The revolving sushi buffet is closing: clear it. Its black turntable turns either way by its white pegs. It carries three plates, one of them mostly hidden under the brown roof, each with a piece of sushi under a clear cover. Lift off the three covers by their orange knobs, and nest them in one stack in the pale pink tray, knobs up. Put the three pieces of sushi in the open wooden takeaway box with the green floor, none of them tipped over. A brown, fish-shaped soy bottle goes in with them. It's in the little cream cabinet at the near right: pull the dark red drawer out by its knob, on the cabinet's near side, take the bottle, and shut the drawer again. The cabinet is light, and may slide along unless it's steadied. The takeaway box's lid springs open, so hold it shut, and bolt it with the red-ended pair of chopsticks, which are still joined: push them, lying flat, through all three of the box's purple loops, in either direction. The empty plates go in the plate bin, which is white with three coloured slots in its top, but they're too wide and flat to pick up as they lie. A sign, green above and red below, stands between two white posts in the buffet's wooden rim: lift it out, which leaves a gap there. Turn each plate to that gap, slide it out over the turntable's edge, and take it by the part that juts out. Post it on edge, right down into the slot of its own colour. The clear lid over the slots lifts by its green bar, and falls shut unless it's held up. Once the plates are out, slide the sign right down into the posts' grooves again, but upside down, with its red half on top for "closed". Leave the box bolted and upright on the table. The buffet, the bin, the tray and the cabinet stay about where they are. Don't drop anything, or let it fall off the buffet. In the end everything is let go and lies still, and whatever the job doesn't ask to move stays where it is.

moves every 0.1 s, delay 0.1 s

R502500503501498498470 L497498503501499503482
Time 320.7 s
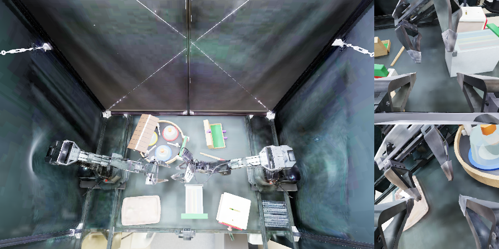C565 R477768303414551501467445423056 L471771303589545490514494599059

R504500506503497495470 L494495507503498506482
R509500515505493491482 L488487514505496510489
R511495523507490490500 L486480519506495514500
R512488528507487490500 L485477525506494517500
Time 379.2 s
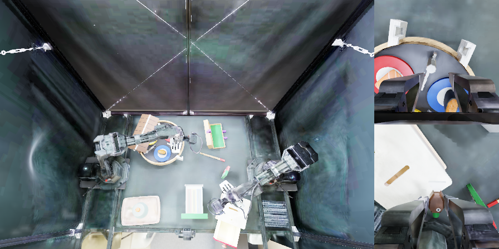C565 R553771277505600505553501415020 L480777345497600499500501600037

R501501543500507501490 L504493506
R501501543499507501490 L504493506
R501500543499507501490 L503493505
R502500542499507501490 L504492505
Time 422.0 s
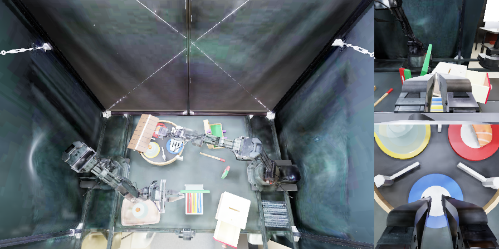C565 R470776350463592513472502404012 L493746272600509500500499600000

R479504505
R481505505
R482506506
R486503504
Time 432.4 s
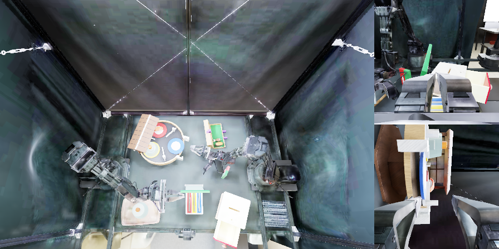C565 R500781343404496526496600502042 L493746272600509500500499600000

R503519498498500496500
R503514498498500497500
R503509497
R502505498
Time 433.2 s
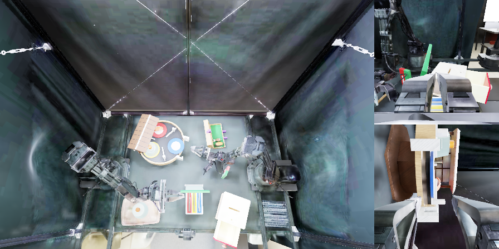C565 R501785343404499527499600500042 L493746272600509500500499600000

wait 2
L500502495
L500505490499500501500
L500514478499501503500
L500521466499502505500
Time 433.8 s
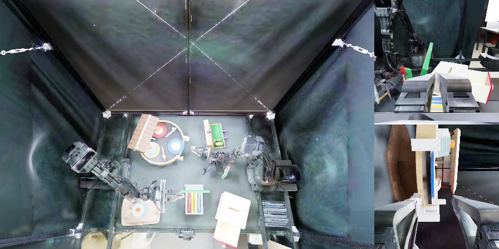C565 R501785343404499527499600500042 L493748271599511502498500600000

L500521464500502505500
L501523466500501505500
L501527469500501506500
L501530471500500506500
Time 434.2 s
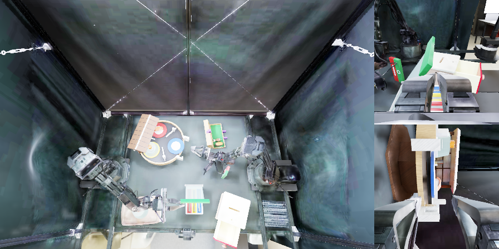C565 R501785343404499527499600500042 L493757260598518501499500600000

L500532474500500506500
L500534477500501505500
L501533479499501505500
L500536483499501505500
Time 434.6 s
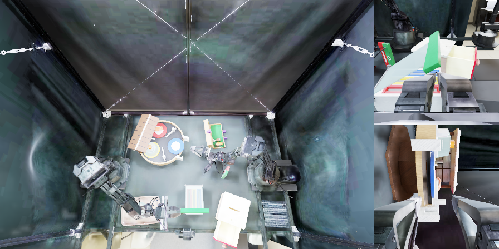C565 R501785343404499527499600500042 L493771253596526501499499600000

L500537486499500506500
L500526489500501504500
L500520492499501503500
L500519492
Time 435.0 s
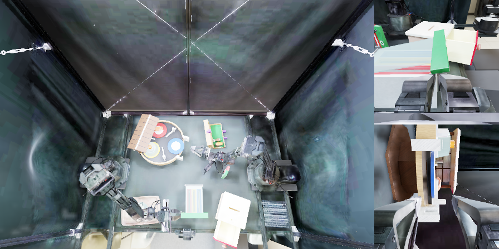C565 R501785343404499527499600500042 L493782251595532501499499600000

L501521495499501502500
L501520495
L496515497
L492511497
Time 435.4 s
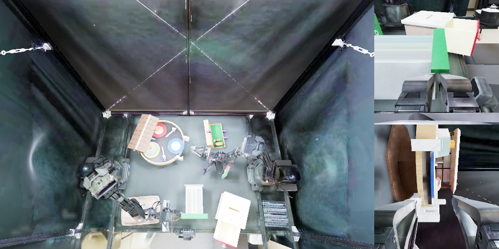C565 R501785343404499527499600500042 L493789251594533501499500600000

L477503501500502502500
L464498502499505504500
L468491500498505503500
L473484505497508505500
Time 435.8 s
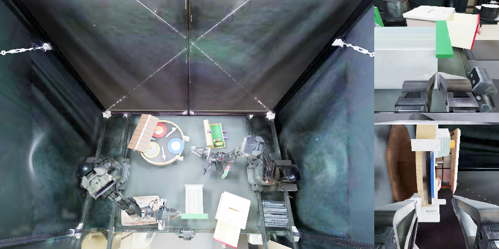C565 R501785343404499527499600500042 L484788252593537497503501600000

L476479512496510508500
L475470523494514511514
L475467534494516513512
L476476540497513512509
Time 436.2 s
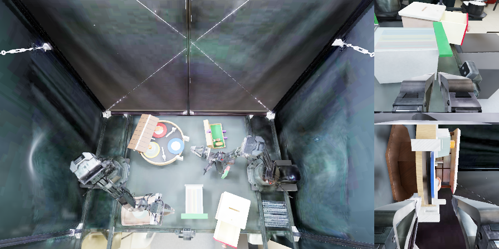C565 R501785343404499527499600500042 L477779258587546481516509598012

L477487539501510510500
L478496534503509509500
L479498534503507509500
L480499537504506509500
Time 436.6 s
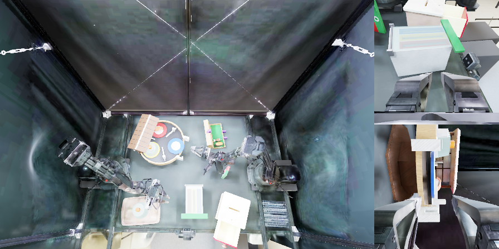C565 R501785343404499527499600500042 L471774272579555473525511596012

L481499537505505509500
L481499536505505510500
L480499537506504511500
L481499537506503511500
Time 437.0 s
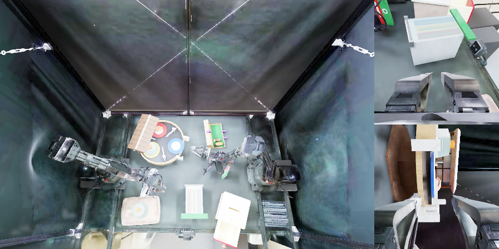C565 R501785343404499527499600500042 L465772285572564472529508595012

L482498536507503511500
L484495536508502512500
L485493536508502512500
L485493536508502513500
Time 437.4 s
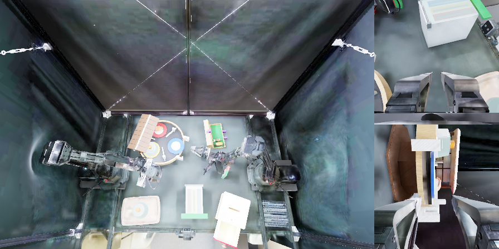C565 R501785343404499527499600500042 L457771300560577478531503595012

L485493536507502513500
L488493537507502514500
L491494537508501515500
L498497537508501517500
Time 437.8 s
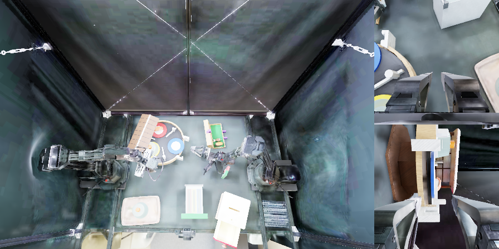C565 R501785343404499527499600500042 L453769312548587485532499595012

L503499538507502518500
L507500539506502519500
L510500540506503518500
L511500539506503518500
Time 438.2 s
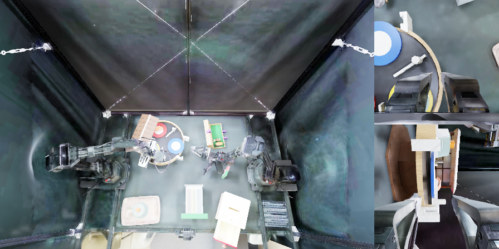C565 R501785343404499527499600500042 L454770327524597493535498594012

L511500540506503518500
L511503540504501516500
L512505540503500514500
L511506538503498512500
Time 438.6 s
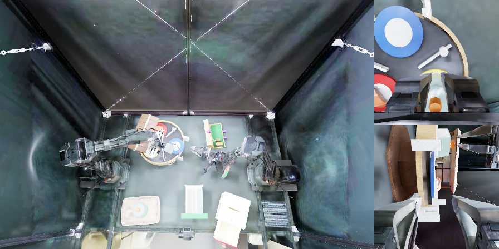C565 R501785343404499527499600500042 L457772341505600499536499593012

L511513535502496507500
L511517530500495503500
L511518526500495500500
L509511517500496499500
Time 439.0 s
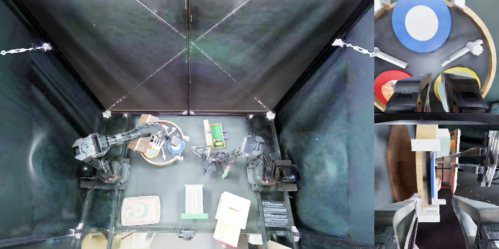C565 R501785343404499527499600500042 L460778352500600500530500595012

L508512508
L507513503
L506513501
L504512499
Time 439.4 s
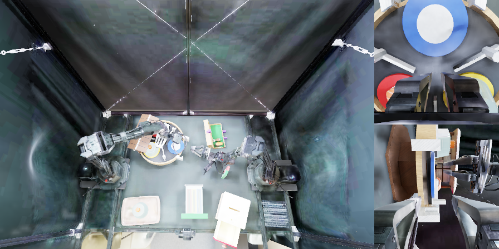C565 R501785343404499527499600500042 L462781354501600501530499595012

L501512498
L501511498
L501510498
L500510497
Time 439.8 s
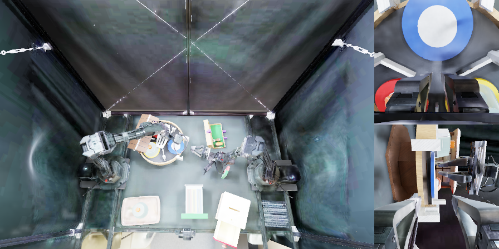C565 R501785343404499527499600500042 L462785354501600501530499595012

L500510498
L500508497
L500504497
L500502497
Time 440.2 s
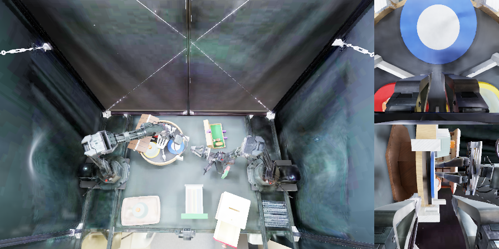C565 R501785343404499527499600500042 L463787354501600501530499595012

L499502497
L499502497
L499502497
L500501497
L500501497
hold
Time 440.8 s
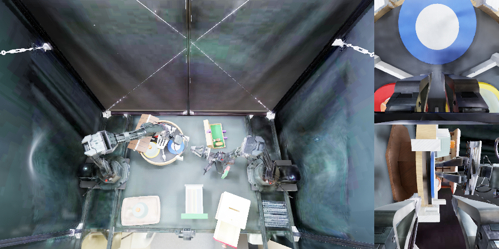C565 R501785343404499527499600500042 L462787354501600500529499596012

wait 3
L503500499
L507500498
L514498497
L522498495
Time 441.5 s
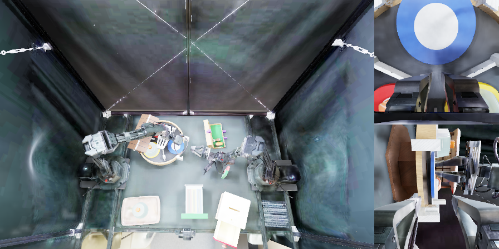C565 R501785343404499527499600500042 L464788353500600500529500596012

L526498494
L527498494
L521498495
L517498495
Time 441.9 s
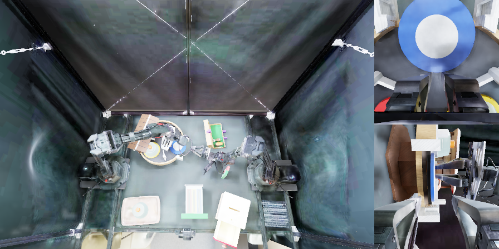C565 R501785343404499527499600500042 L470788352500600500529500596012

L511497497
L508497497
L505489497
L504481497500500498500
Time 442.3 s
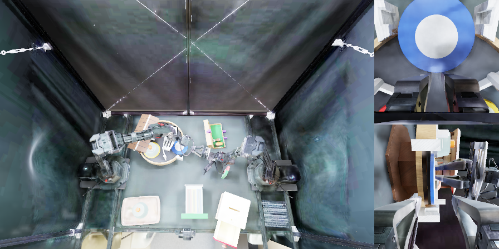C565 R501785343404499527499600500042 L471787351499600499529501596012

L500470491499499494500
L497461488499497489500
L492461480498496485488
L488467474497495483488
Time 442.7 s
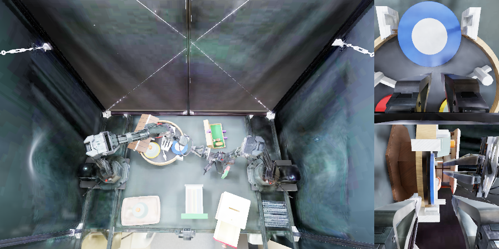C565 R501785343404499527499600500042 L469778347508600497527501596003

L488473470497494482500
L487478468497494482500
L488486464496495482500
L488492462496496482500
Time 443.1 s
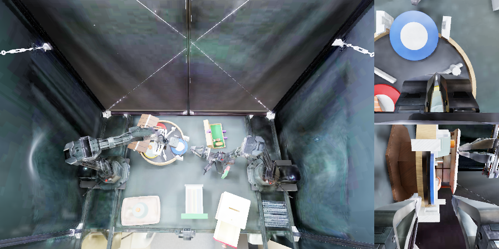C565 R501785343404499527499600500042 L464771336528596494520500598000

L488497461495497483500
L489499461495497483500
L489500461495497484500
L488502460494498484500
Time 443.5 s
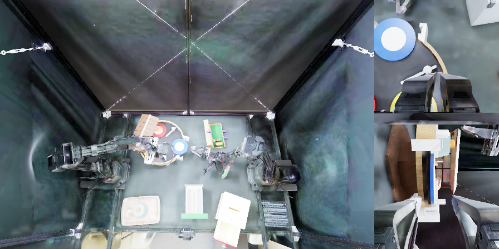C565 R501785343404499527499600500042 L459770321549586490516502599000

L492502460494499485500
L495503461494500486500
L503505461494501487500
L510506462494501488500
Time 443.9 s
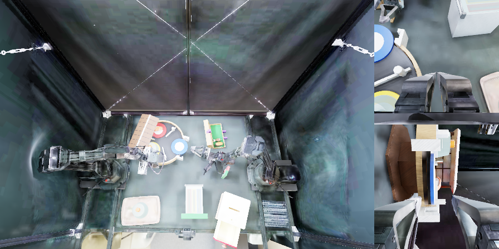C565 R501785343404499527499600500042 L457770309562577485517506598000

L516506462494500488500
L518507463495500489500
L520508463495500491500
L520509463496500492500
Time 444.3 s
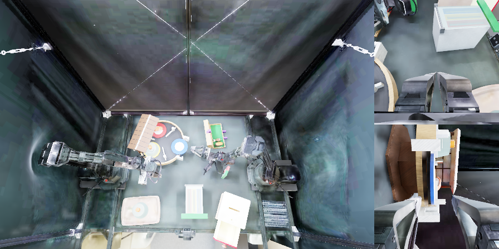C565 R501785343404499527499600500042 L463772294573565479518511598000

L519510463497499493500
L520508463498499492500
L519508463499499492500
L519508463499498493500
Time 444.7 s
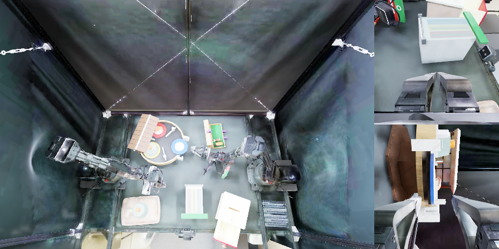C565 R501785343404499527499600500042 L469774283578558478518513597000

L521507464500496493500
L523504463500496492500
L522503462500496491500
L523502462500495491500
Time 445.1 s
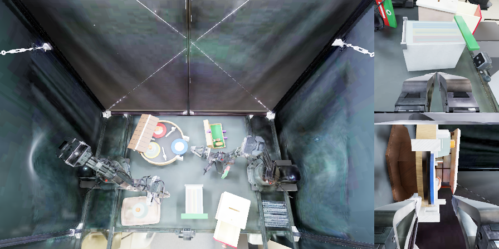C565 R501785343404499527499600500042 L474778271583553482515511598000

L520506463502494490500
L518509464503494490500
L512506475502496493500
L509507479502496493500
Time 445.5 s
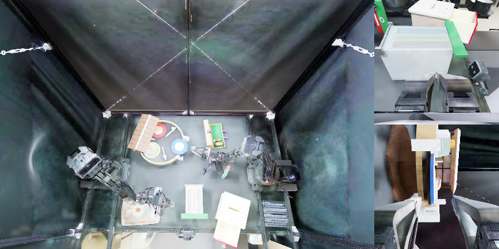C565 R501785343404499527499600500042 L479782260588545488510507599000

L509508482502495493500
L507509481503496493500
L505506482503497494500
L505504485502497495500
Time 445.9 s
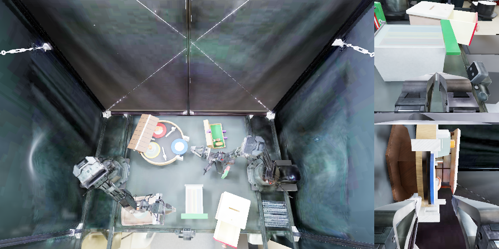C565 R501785343404499527499600500042 L481786256591541495504503600000

L505502487501498495500
L504501488501499496500
L504501490501499496500
L504501490501499496500
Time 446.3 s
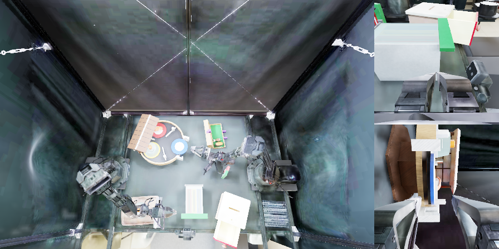C565 R501785343404499527499600500042 L482789253593538499501501600000

L504500489501499496500
L503500489501499496500
L503498491500500497500
L502496493
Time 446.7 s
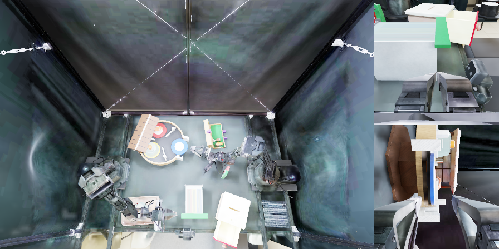C565 R501785343404499527499600500042 L482790251593536501499499600000

L502495496
L502495496
L502495496
L502495496
L502496496
L501497497
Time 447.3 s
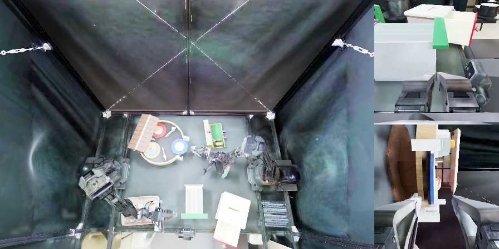C565 R501785343404499527499600500042 L483790251594535501500499600000

L500498498
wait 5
R497500500
R494500501
R488500502
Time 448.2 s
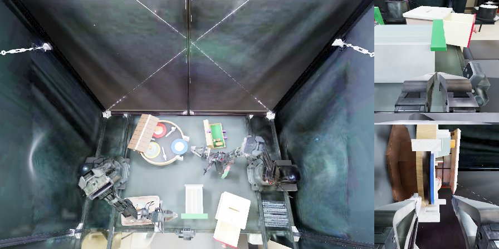C565 R501786343404500527500600500042 L483789250594534500500499600000

R483498504
R485497503
R487498503
R488498503500499500500
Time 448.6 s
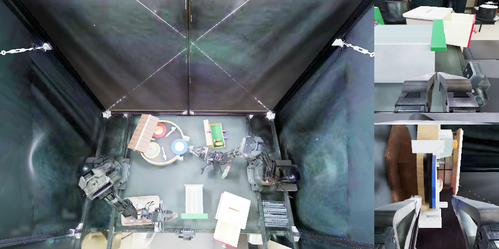C565 R497786344404500526500600500042 L483789250594534500500499600000

R487497502
R488496503
R491497503
R491497502
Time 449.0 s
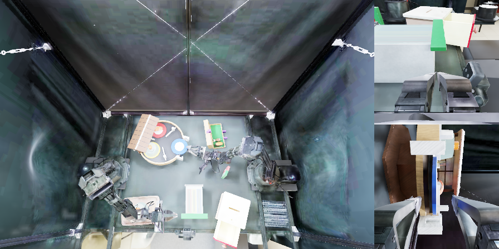C565 R494786345403501526501600500042 L483789250594534500500499600000

R490497502
R490497502
R493496502
R495496501
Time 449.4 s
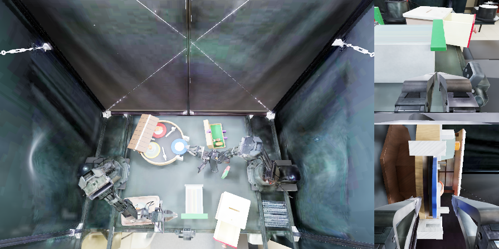C565 R492786345403501526501600500042 L483789250594534500500499600000

R496497501
R497496501
R497496501
R497496501
R497497501
R498497500
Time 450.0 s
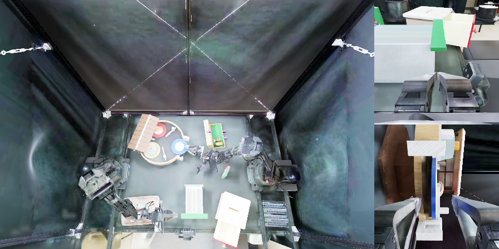C565 R491786345403500526500600500042 L483789250594534500500499600000

hold
hold
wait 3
R500498501501500501460
R500498501501500501460
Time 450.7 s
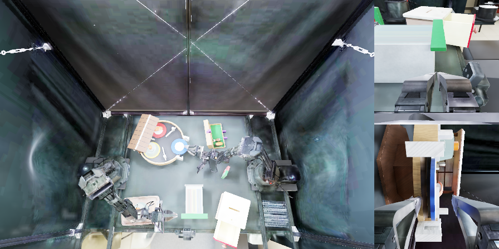C565 R491786345403500526500600500018 L483789250594534500500499600000

R500498501500500500473
R500498501500500500493
R500498501
R500496500
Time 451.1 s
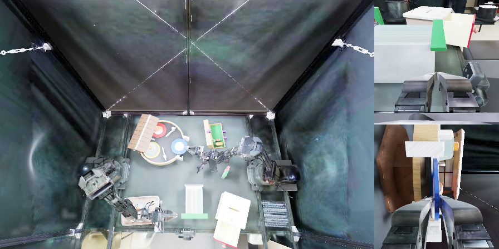C565 R491786345403500526500600500005 L483789250594534500500499600000

R500497500
R500496500
R500492500
R500487500
R501479500
R501473500
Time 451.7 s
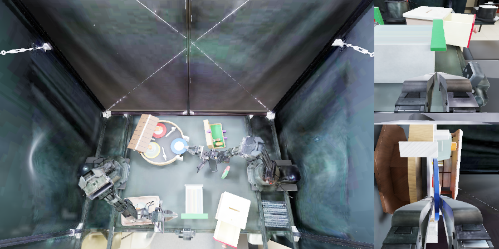C565 R491782345403500525500600500005 L483789250594534500500499600000

R502477500
R503484499
R503493499
R502497499
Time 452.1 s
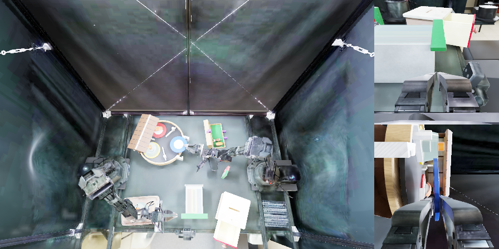C565 R490775345403499525499600500005 L483789250594534500500499600000

R502500499
R502500499
R503500500
R503500500
R502501500
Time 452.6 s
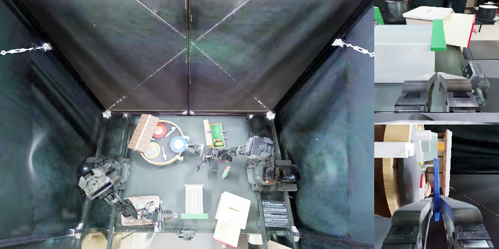C565 R491775345403500525500600500005 L483789250594534500500499600000

hold
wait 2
R504498496 L504500500
R508496493500499499496 L508500500
R516494487498498495496 L518500499
